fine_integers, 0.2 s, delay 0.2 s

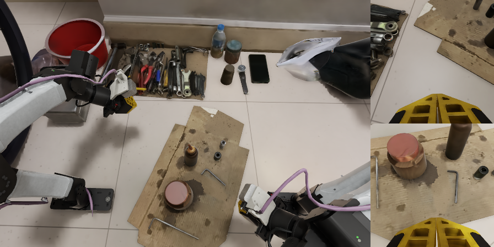R -20 -139 162, 42 60 -68, 84 -55 4, 0. L 279 194 169, 15 -70 -70, -97 -24 3, 0. Camera -80 2 736, 46 3 -89, 2 -100 -2
-2028,-13928,16181,-22734,-12543,-10154,0,27902,19376,16916,19797,-15377,8124,0

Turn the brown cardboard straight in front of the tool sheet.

-6481,-14501,12050,-21371,-12626,-10687,0,27802,14097,12346,16574,-16792,8015,0
